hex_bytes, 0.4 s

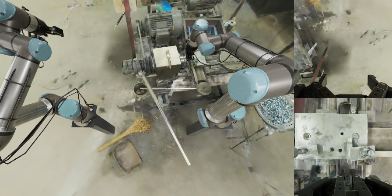R 286 922 648, 0 100 -1, 15 -1 -99, 14. L -532 642 619, 0 89 46, -100 -1 3, 88. Camera 1846, -2 94 34, 100 2 0

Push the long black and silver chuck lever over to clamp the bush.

7D48007FF800800800FF1800800800800800800000
